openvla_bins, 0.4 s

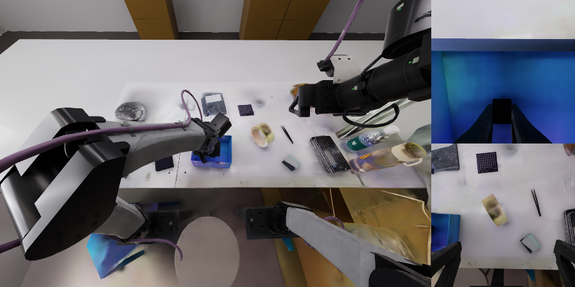R 253 -95 333, -3 -2 100, 100 -2 3, 90. L -35 36 566, -2 23 97, 100 6 0, 17. Camera 550, 2 -44 -90

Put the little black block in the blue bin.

128 128 128 128 128 128 255 128 129 128 128 128 128 0
